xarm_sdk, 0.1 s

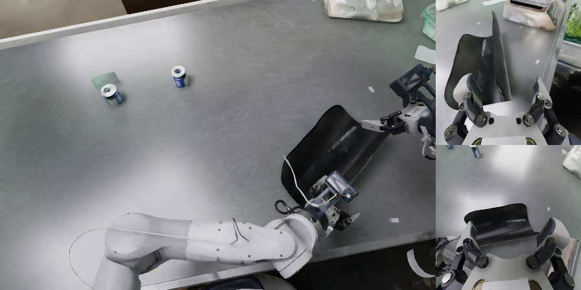R 455 -440 275, 76 32 -56, 40 -92 2, 126. L 298 -325 141, 41 -82 -40, -90 -44 0, 111. Camera 144 -31 874, 46 -1 -89, -20 -98 -9
right.set_servo_cartesian([454.8, -440.0, 275.0, 178.3, -55.8, 25.1])
right.set_gripper_position(850)
left.set_servo_cartesian([298.2, -325.2, 140.9, -179.6, -66.5, -64.0])
left.set_gripper_position(747)

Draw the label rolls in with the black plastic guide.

left.set_servo_cartesian([298.3, -321.5, 112.2, -180.2, -65.9, -63.3])
left.set_gripper_position(604)
